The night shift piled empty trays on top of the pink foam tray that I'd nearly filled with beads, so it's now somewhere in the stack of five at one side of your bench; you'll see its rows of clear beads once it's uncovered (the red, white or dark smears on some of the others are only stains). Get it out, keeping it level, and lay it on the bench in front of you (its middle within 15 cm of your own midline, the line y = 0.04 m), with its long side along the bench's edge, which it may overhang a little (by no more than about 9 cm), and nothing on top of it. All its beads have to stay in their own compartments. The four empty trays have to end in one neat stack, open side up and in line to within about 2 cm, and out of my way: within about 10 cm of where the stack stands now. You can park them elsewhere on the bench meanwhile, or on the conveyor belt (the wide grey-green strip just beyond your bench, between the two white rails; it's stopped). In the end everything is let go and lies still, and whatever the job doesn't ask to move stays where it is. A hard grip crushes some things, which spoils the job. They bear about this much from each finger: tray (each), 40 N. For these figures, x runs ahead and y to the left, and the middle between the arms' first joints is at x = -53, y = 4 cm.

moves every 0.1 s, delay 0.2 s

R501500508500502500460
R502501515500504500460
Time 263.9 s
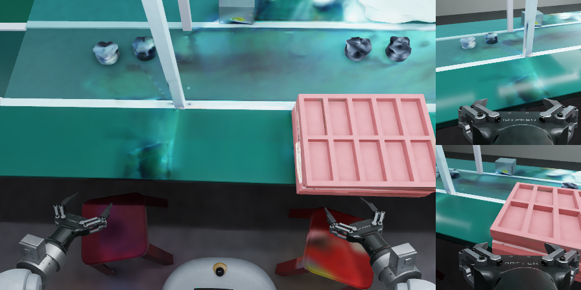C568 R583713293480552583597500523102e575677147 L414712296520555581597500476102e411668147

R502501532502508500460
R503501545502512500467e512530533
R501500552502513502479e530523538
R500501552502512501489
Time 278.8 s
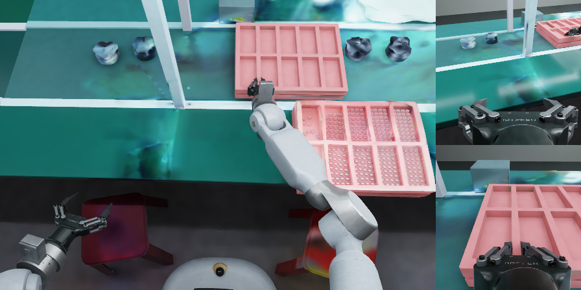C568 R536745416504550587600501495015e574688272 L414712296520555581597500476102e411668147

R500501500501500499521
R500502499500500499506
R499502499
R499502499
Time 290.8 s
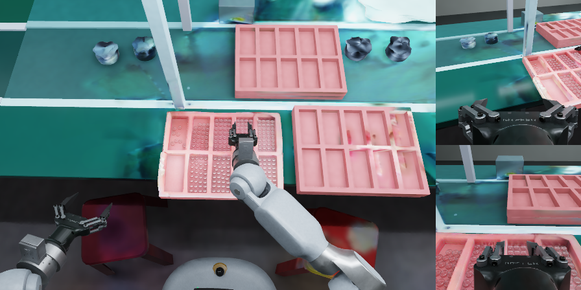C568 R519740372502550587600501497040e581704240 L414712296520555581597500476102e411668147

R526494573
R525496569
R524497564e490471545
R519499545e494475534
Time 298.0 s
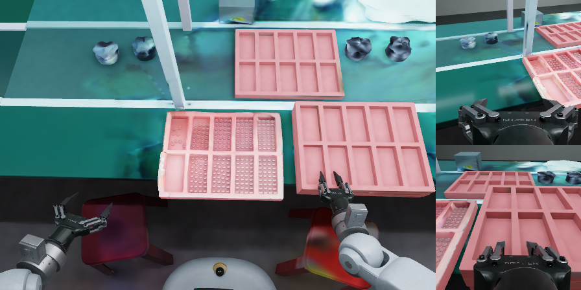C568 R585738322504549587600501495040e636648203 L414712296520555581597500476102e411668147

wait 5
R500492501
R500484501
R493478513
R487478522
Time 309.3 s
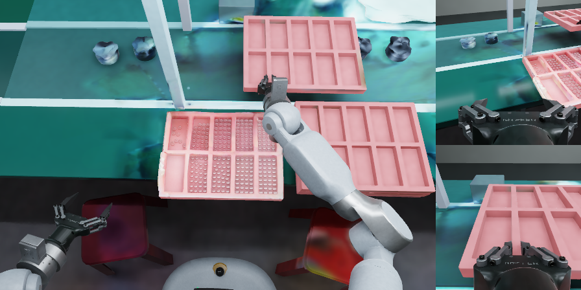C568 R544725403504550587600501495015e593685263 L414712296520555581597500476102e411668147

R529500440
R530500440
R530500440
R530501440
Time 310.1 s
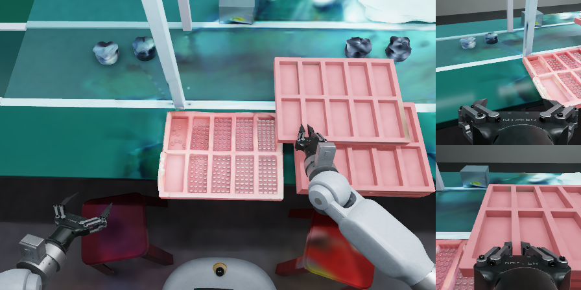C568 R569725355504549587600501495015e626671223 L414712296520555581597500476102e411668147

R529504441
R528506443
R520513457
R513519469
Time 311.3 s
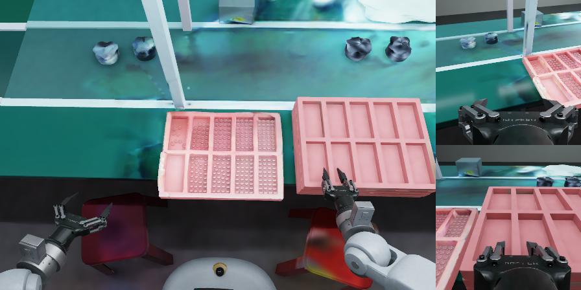C568 R586730322503549587600501496039e639638207 L414712296520555581597500476102e411668147

R500503498
hold
hold
hold
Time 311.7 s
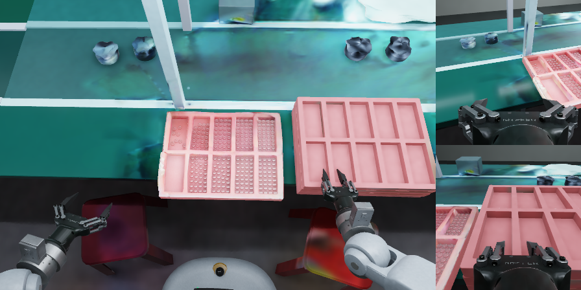C568 R585731322503549587600501496040e639638207 L414712296520555581597500476102e411668147

hold
R500490500
R500480499
R499468490
R498462479
R497469460500499500540
R497479445499499500540
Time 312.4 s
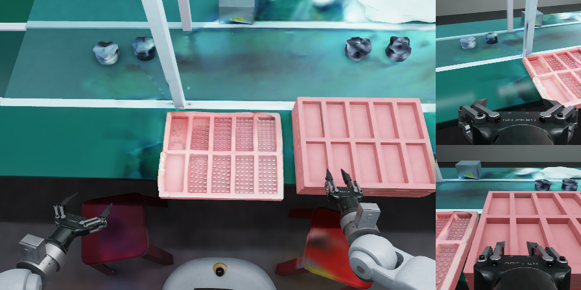C568 R586722319504549587600502495040e639627209 L414712296520555581597500476102e411668147

R497491451497499499540
R498494465498499499530
R498497484499500500519
R499501493499500500509
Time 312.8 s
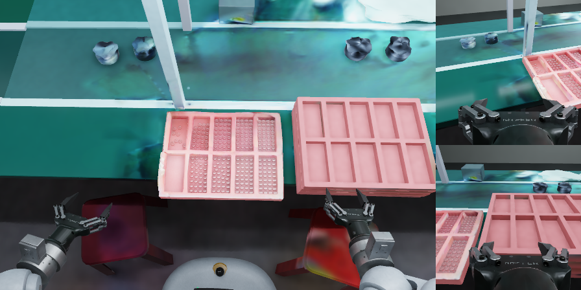C568 R585714302503549587600501495086e637605216 L414712296520555581597500476102e411668147

R499499500
hold
hold
hold
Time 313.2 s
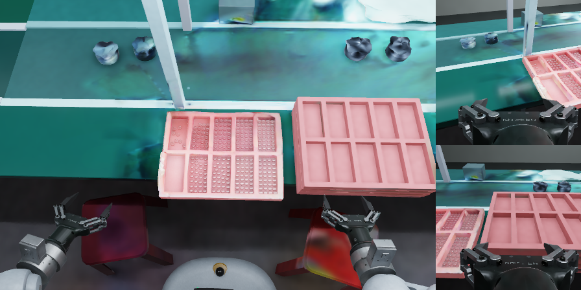C568 R585714299503549587600501496100e636603217 L414712296520555581597500476102e411668147

hold
hold
hold
hold
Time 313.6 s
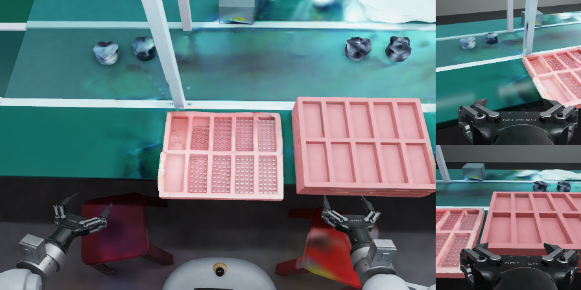C568 R585714299503549587600501495100e636603217 L414712296520555581597500476102e411668147

hold
hold
hold
hold
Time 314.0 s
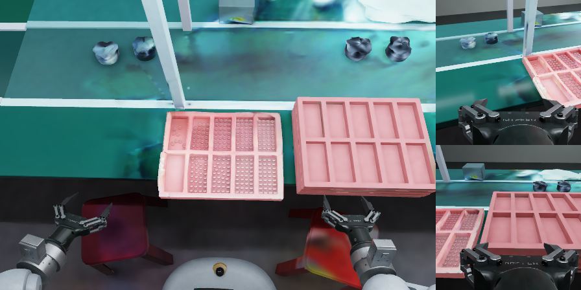C568 R585714299503549587600501495100e636603217 L414712296520555581597500476102e411668147

hold
hold
hold
hold
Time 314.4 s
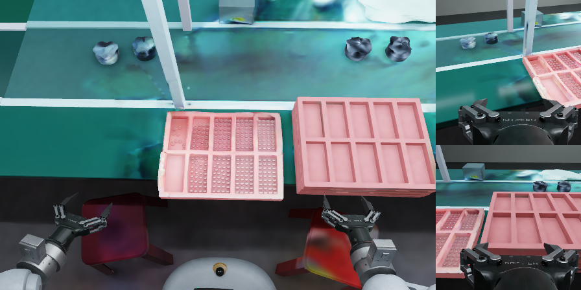C568 R585714299503549587600501496100e636603217 L414712296520555581597500476102e411668147

done
